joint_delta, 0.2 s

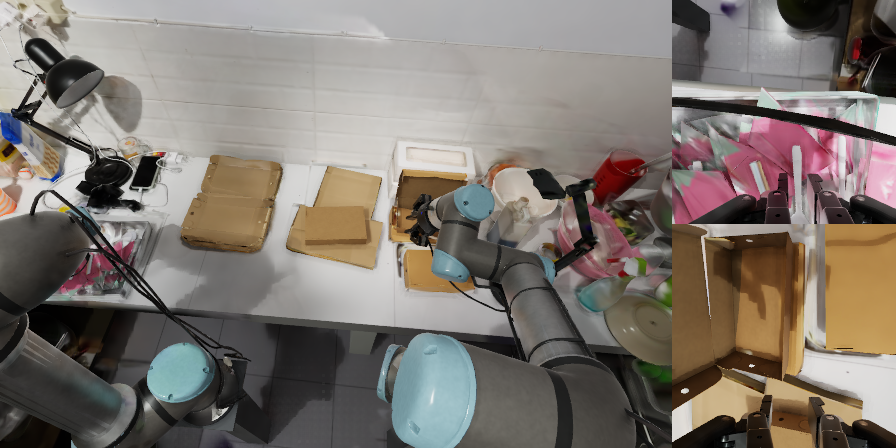R joints 77 -106 139 -144 -71 -100, 438 -183 173, 41 24 -88, -91 5 -41, 34. L joints 139 -76 119 -144 -99 45, 278 768 76, 24 3 -97, -7 100 1, 20. Camera -165 -1 1015, 57 2 -82, 7 -100 2

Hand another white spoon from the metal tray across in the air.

R500500500500500500501 L510505493503482512499
